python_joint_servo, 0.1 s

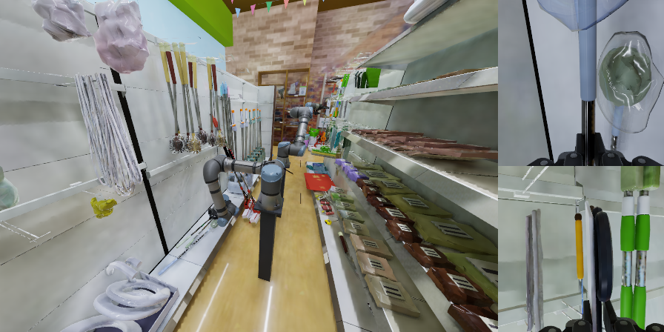R joints 171 -127 -57 -4 42 -173, -456 -1139 1105, -84 -54 -9, 54 -84 2, 15. L joints -92 -181 -103 47 88 97, 554 203 157, 54 -5 -84, -83 15 -54, 12. Camera -112 1117 1093, 29 -89 -37, -95 -31 0
right.servo_j([2.992, -2.214, -0.991, -0.070, 0.728, -3.025])
right.gripper.move(0.015)
left.servo_j([-1.599, -3.158, -1.800, 0.821, 1.531, 1.696])
left.gripper.move(0.012)

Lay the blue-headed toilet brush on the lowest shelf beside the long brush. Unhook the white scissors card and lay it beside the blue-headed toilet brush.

right.servo_j([3.027, -2.189, -1.023, -0.064, 0.698, -3.017])
right.gripper.move(0.000)
left.servo_j([-1.741, -3.186, -1.960, 0.994, 1.551, 1.796])
left.gripper.move(0.000)
